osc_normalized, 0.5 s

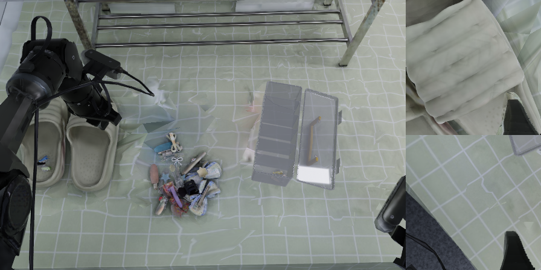R 153 -271 161, 39 12 -91, 78 -57 26, 31. L 378 261 106, 7 -6 -100, -50 -86 2, 24. Camera 9 49 761, 45 0 -89, -1 -100 0

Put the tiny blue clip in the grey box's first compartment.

[0.000, 0.000, 0.000, 0.000, 0.000, 0.000, 0.40, -0.175, 0.407, -0.006, 0.050, 0.050, -0.111, 0.51]
